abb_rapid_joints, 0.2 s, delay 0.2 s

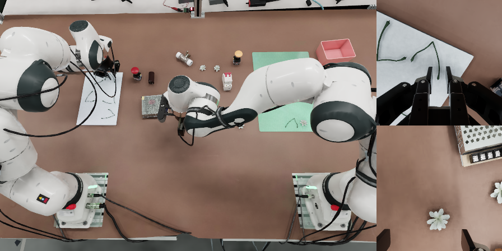R joints 43 41 23 -99 -20 135 -6, 296 72 42, -3 1 -100, 99 -15 -3, 88. L joints -25 27 17 -123 -16 148 -22, 561 444 35, 0 0 -100, 41 -91 0, 23. Camera -53 25 1032, 33 3 -94, 0 -100 -3
T_ROB_R: MoveAbsJ [42.9,40.6,22.9,-98.5,-19.6,134.8,-6.4], vmax, fine, tool0;
T_ROB_R: g_MoveTo 87.7;
T_ROB_L: MoveAbsJ [-25.3,27.2,16.8,-123.0,-15.5,148.5,-21.7], vmax, fine, tool0;
T_ROB_L: g_MoveTo 22.7;

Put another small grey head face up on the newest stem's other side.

T_ROB_R: MoveAbsJ [45.1,44.6,20.3,-95.2,-21.8,135.8,-3.2], vmax, fine, tool0;
T_ROB_R: g_MoveTo 88.3;
T_ROB_L: g_MoveTo 21.6;
